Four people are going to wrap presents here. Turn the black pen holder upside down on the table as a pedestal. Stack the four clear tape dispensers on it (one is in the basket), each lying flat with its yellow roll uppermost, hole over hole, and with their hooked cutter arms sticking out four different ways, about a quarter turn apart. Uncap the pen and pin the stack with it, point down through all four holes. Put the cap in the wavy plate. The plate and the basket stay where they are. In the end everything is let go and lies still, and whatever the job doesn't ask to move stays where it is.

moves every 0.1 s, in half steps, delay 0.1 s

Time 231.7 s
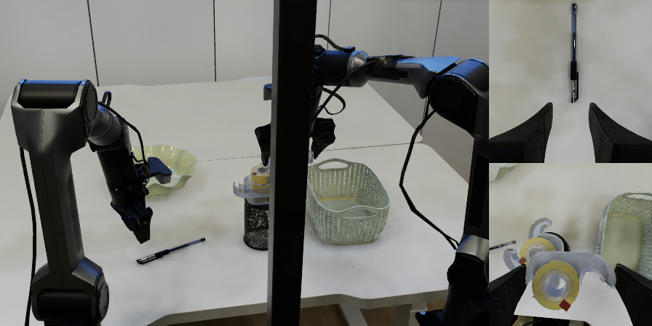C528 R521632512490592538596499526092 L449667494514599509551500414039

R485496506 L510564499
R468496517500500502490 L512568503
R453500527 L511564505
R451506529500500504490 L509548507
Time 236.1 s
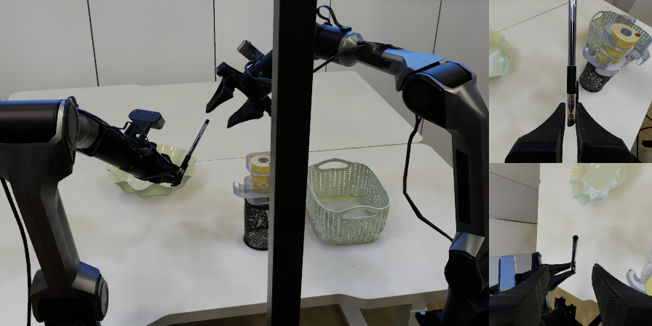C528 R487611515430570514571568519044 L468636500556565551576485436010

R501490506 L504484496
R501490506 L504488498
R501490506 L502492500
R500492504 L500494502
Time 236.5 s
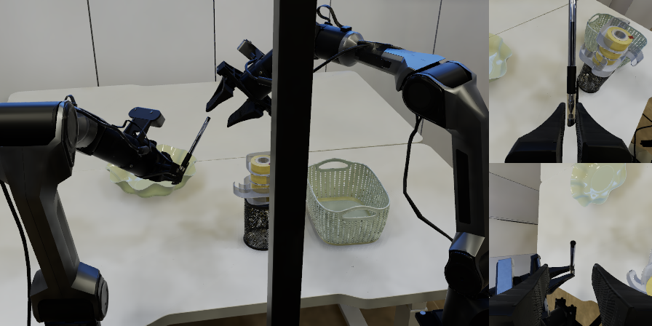C528 R487611515429569515571568520044 L468635500557564551575484435010

R500496502 L500496502
L500496502
hold
hold
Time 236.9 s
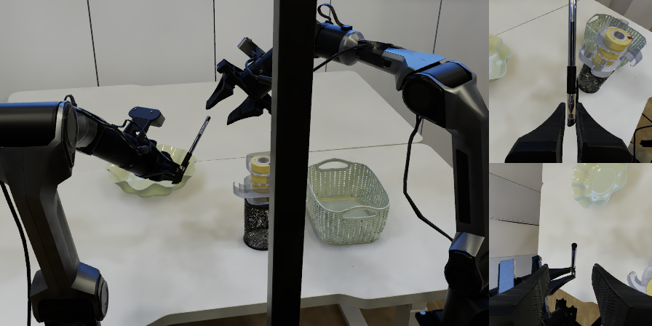C528 R487610516429569515570568520044 L468634500558564551575485435010

hold
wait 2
R492510501
R485518504502500498500
R471532507
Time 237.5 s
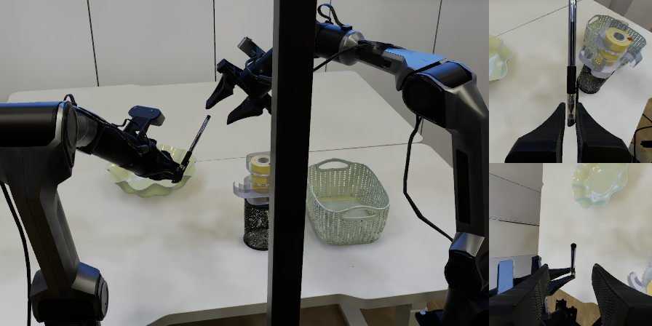C528 R486611517429568516570569520044 L468634500558564551575485435010

R459544508
R453550507
R453548509
R463536506
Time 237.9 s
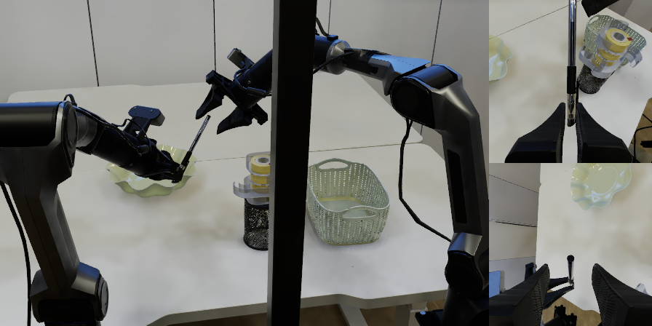C528 R480618518429569516571568520044 L468634500558564551575485435010

R472526503
R482512500
R490506499
R494502497500498498460
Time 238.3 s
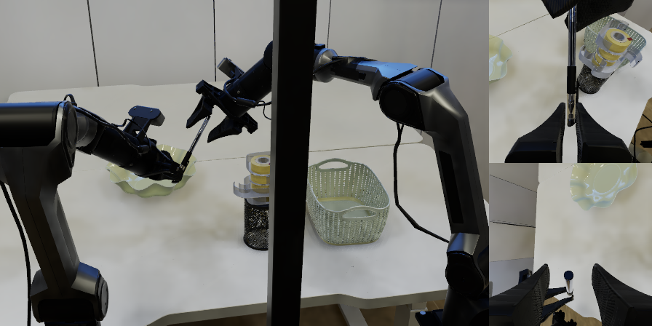C528 R477621519429569516570568520037 L468634500558564551575485435010

R496502496500498498460
R496504496500498498471
R499506494500498498491
R499504494500498498493
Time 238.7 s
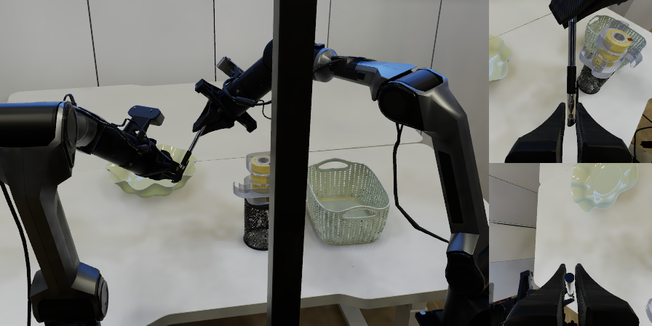C528 R476621519429568516570568520007 L468634500557564552575485435010

R499504494500498498493
R499504494500498498493
R500498500502500500493 L500504498
R503492506504502502493 L500506498
R506478519508506505493 L501512492496502502491
R509464531511510509493 L499518488494502501491
R511450543517512512493 L500526484490504501491
R514436552520516516493 L500534478488504503491
R517424564524520521493 L503540470486506502491
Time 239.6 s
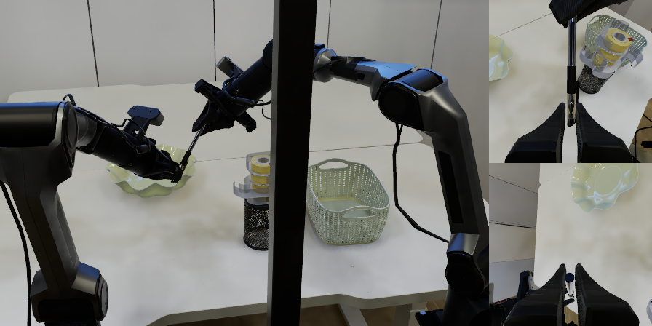C528 R476620519429568517570568520007 L468634500557564552575485436010

R522410577528522523493 L506548464482508502491
R525398585531526526493 L504552462480508502491
R530386596535528530493 L505556458478510502491
R532382598535530530493 L507558456478510502491
